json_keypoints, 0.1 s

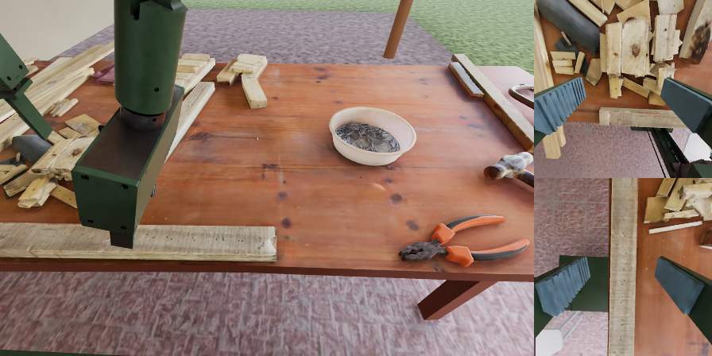R 331 182 87, -2 38 -92, 100 5 0, 75. L 444 404 130, 14 1 -99, 7 -100 0, 86. Base. Head 2 45. Camera 139 4 351, 70 3 -71, 4 -100 0
{"right": {"points": [333.7, 136.2, 197.8, 283.9, 179.9, 87.1, 378.6, 184.2, 86.8]}, "left": {"points": [428.2, 402.7, 249.1, 448.4, 351.1, 130.2, 440.5, 456.8, 130.2]}, "base": [0.0, 0.0, 0.000], "head": [0.034, 0.786]}

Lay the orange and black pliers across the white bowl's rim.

{"right": {"points": [336.3, 89.8, 199.7, 285.4, 128.7, 87.8, 379.5, 135.3, 87.0]}, "left": {"points": [404.7, 406.2, 265.8, 435.8, 354.8, 149.2, 428.1, 460.5, 148.7]}, "base": [0.0, 0.0, 0.001], "head": [0.035, 0.785]}
